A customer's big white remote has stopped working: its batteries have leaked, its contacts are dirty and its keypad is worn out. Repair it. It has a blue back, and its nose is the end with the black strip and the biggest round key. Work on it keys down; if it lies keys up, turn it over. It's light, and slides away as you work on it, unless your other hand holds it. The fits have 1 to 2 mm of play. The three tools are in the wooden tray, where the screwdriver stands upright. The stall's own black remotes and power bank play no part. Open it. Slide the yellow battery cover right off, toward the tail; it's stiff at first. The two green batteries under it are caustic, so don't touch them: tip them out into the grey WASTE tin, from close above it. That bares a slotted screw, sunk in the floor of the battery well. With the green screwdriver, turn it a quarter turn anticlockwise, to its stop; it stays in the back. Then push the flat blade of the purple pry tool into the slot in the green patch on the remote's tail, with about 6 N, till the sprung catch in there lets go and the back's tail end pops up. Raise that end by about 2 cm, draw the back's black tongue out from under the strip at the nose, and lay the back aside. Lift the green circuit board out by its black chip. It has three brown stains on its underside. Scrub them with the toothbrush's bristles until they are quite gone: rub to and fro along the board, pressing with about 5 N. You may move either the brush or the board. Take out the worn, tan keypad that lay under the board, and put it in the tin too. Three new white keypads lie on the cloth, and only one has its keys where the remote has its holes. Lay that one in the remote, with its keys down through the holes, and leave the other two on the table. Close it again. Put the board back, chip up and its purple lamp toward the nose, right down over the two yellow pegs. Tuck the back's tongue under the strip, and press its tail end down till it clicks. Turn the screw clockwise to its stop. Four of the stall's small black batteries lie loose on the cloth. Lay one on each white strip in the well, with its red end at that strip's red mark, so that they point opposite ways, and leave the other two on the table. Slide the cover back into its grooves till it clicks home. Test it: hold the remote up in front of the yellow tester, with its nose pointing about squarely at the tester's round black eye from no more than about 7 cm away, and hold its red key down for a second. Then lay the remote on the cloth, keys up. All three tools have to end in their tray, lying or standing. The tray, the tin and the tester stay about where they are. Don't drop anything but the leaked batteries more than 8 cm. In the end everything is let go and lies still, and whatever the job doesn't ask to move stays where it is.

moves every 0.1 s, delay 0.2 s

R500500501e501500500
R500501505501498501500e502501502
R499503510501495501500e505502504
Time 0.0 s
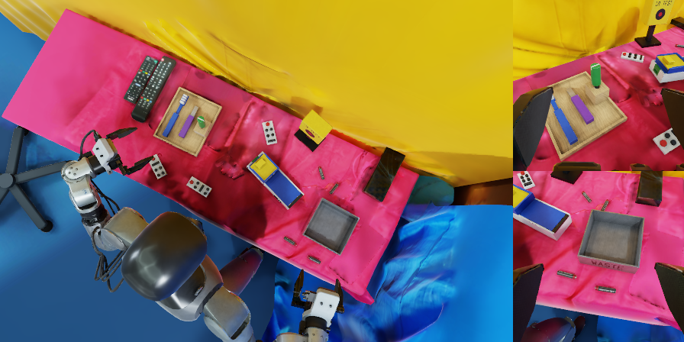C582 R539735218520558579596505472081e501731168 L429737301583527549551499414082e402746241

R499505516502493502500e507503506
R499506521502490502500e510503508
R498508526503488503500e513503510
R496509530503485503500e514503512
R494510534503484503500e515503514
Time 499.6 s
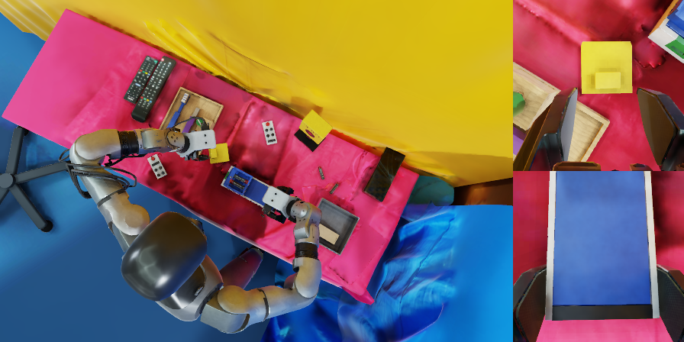C582 R510783267446580528548502588066e526725213 L465771302548587503511498401045e408704288

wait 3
L501505500
L503509499501499500500
L503512499
L503511500501498501500
L503510501501498500500
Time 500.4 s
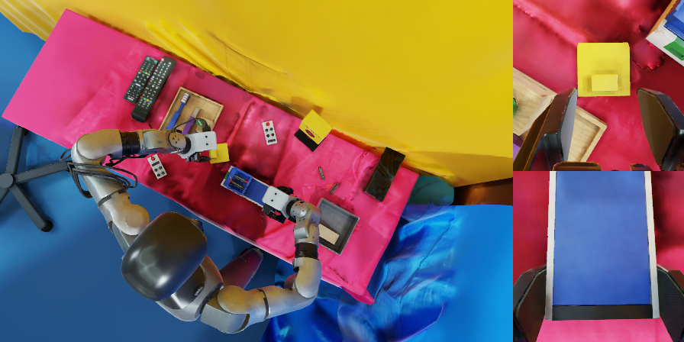C582 R510783267446580528548502588066e526725213 L466773301549587503511497401045e408704289

L502510501
L501509500501498500500
L502508500
L502506500
L501506500
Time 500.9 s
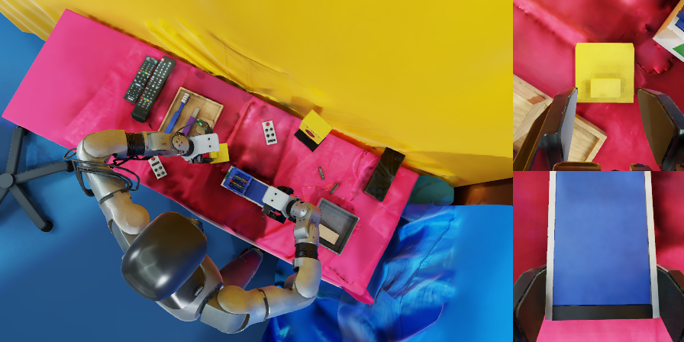C582 R510783267446580528548502588066e526724213 L467777301548587505513499401045e410707290

L500506501
L500507500
L500507501
L500506501
L500506501
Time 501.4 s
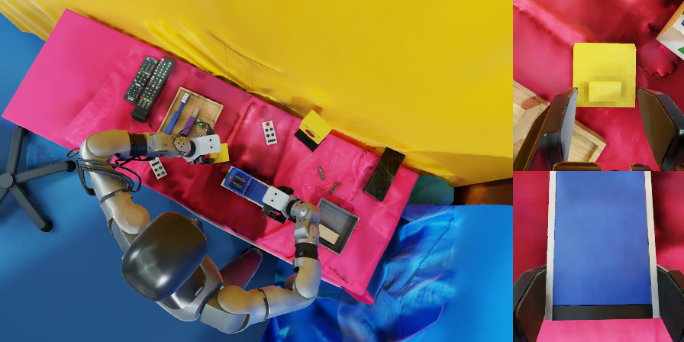C582 R510783267446580528548502588066e526724213 L468779301548587506514499401045e411708290

L500506500
L500507500
L500506501
L500506501
L500506501
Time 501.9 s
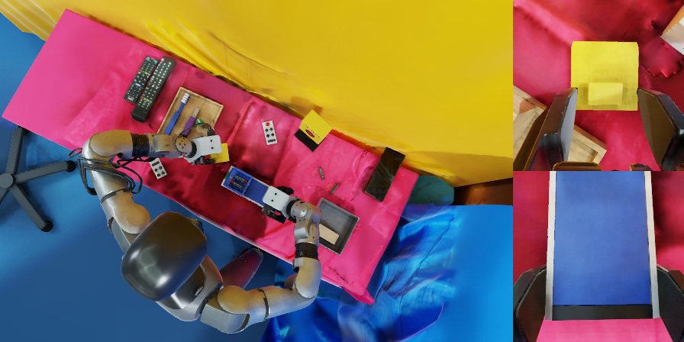C582 R510783267446580528548502588066e526724213 L468781301548587506514499401045e412710291

L500504500
L500502500
hold
hold
hold
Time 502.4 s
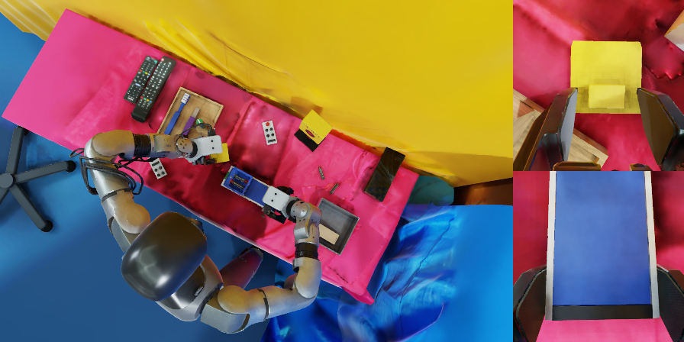C582 R510783267446580528548502587066e527724213 L468782301548587506514499401045e412711291

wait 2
L499501500500499500460
L499501500500499500460
L500500500500500500470
L500500500500500500474
L500500500500500500474
L500500500500500500474
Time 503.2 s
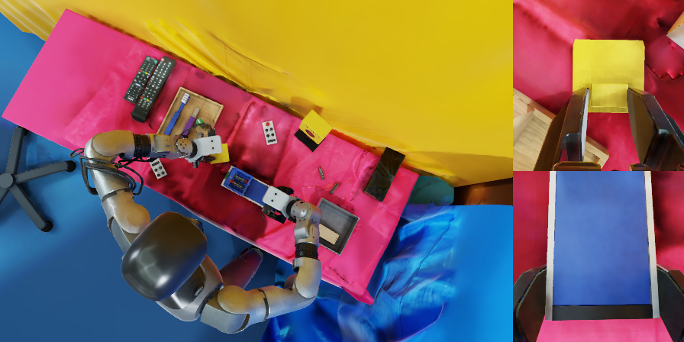C582 R510783267446580528548502587066e527724213 L468783301548587507514500401028e412710291

L500500500
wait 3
L500485500
L499470500
L501469490499507501490
L503477480498515501490
L503488478498517501490
L501491487500514501490
L501494490500511500490
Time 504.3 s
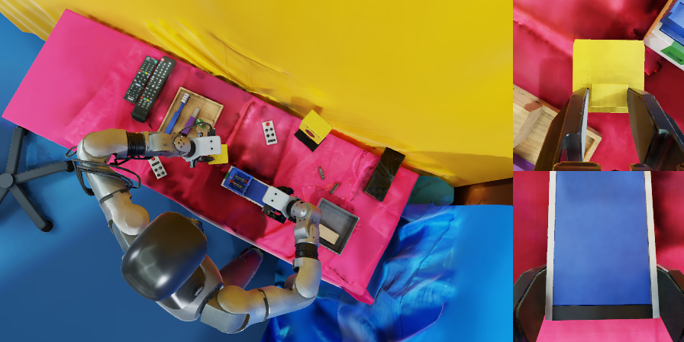C582 R510783267446580528548502587066e527724213 L468774299548588502505500400028e411706290

L501494493500509500490
L501495493500507500490
L501496494500508500490
L500497493500509501490
L500497495500510500490
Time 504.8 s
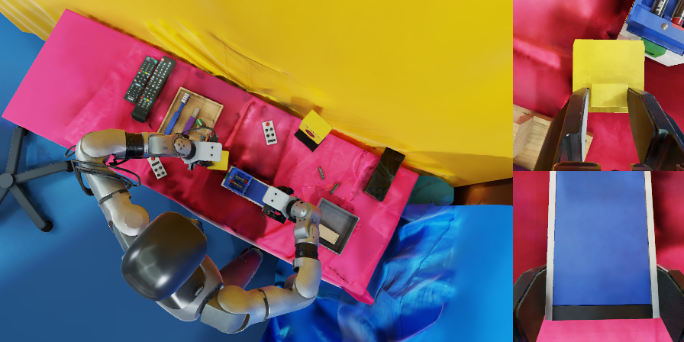C582 R510783267446580528548502587066e527724213 L469772295547588495490499400028e410704290

L501496494500509500490
L501497494500508500490
L502497495500510500490
L501498494499512500490
L502498494500513500490
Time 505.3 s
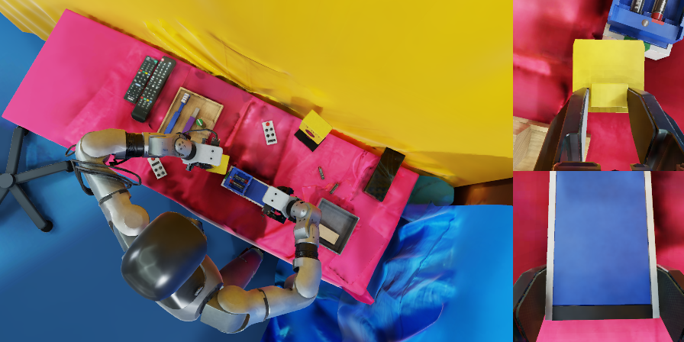C582 R510783267446580528548502587066e527724213 L469771292545588489478499402028e411704290

L502498496500510500490
L502498496500510500490
L502499496500511500490
L502499495500513500490
L501499496500510500490
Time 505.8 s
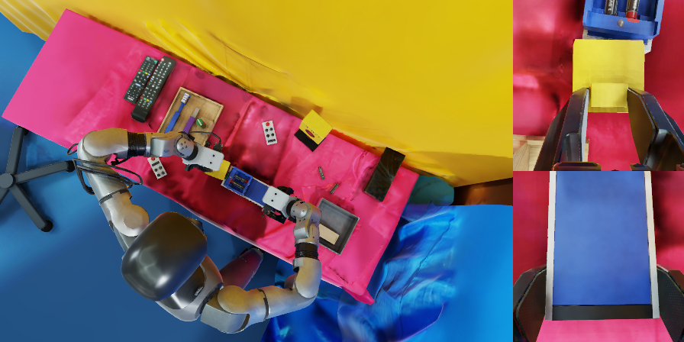C582 R510783267446580528548502587066e527724213 L469771290542589480462497407028e412704290

L501498498500506500490
L501498500
L501498500
L501498500
L502498500
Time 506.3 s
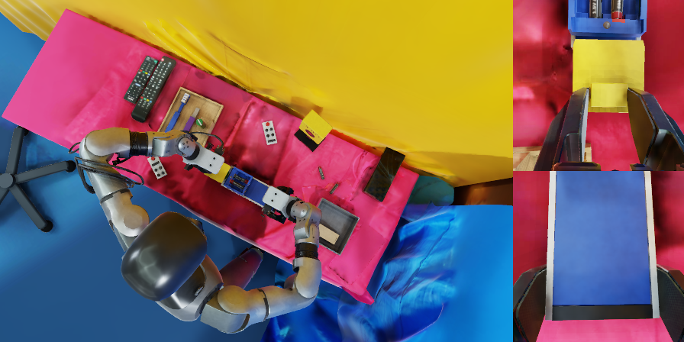C582 R510783267446580528548502587066e527724213 L469771288540589476453497412028e412705291

L502498501
L502498500
L501498500
L501498500
L501498501
L501498501
L501498500
L501498500
L501498501
L501498501
L501498501
L501498501
L501498501
L501498500
L501498500
L501498500
L501498501
L501498501
hold
hold
L501500501501500498490
L502502501502500497490
L501502500502500498490
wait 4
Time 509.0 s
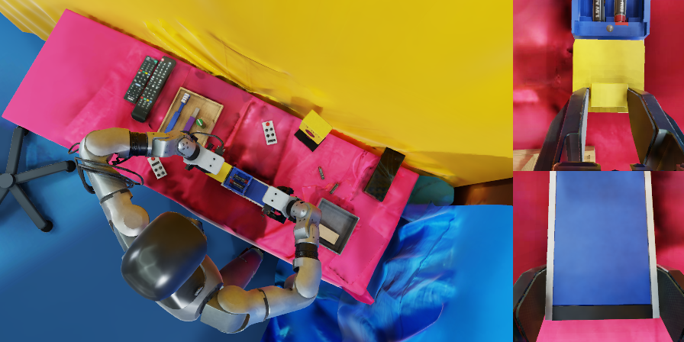C582 R510783267446580528548502588066e527724213 L470771289542588477453500412028e412705291

L501501498
L503502497
L505502496
L507501495
L505501496
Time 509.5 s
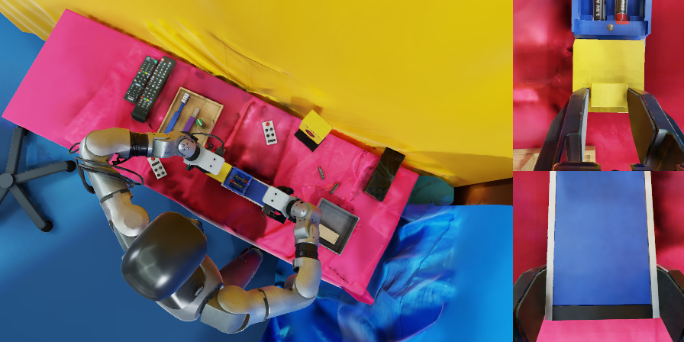C582 R510783267446580528548502588066e527724213 L470772288541589478453500412028e413705291

L504501498
L504501499
L503503499
L503504499
L505503497
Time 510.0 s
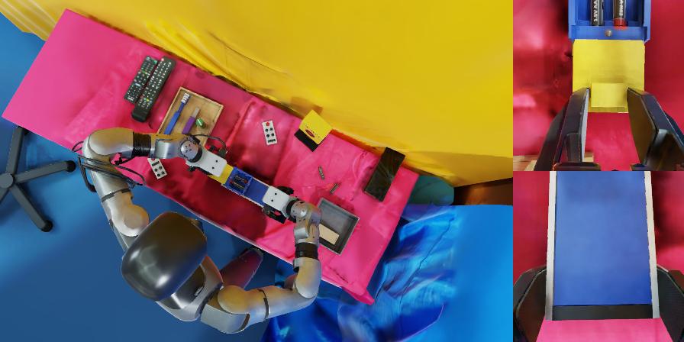C582 R510783267446580528548502587066e527724213 L471772287541589478453500412028e414706291

L506503496
L506502497
L507502496
L508501495
L508500495
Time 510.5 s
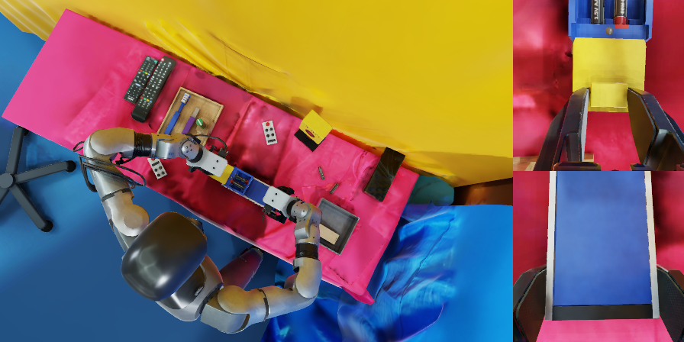C582 R510783267446580528549502587066e527724213 L471773288540589478453500412028e414706292

L510499495
L511498494
L512498494499502497490
R498500501 L511497494499502497490
R498500501 L511497494499502496490
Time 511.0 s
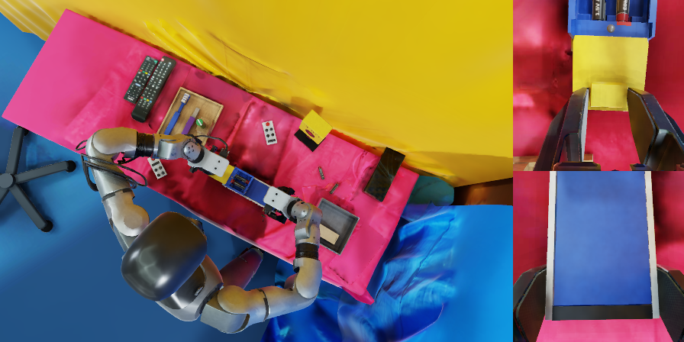C582 R511783267447580528549502587066e527724213 L471774288539590480455499411028e415706292

R497500501 L510497494499502496490
R497500501 L510497494499502496490
R497500501 L509497494499502496490
R497500501 L509497494499502496490
R497500501 L509497494499502497490
R496500501 L509497494499502497490
R496500501 L507496495499502497490
R496500501 L505495496499502497490
R496500501 L504494496499502497490
R496500501 L504494495498503497490
L500496499
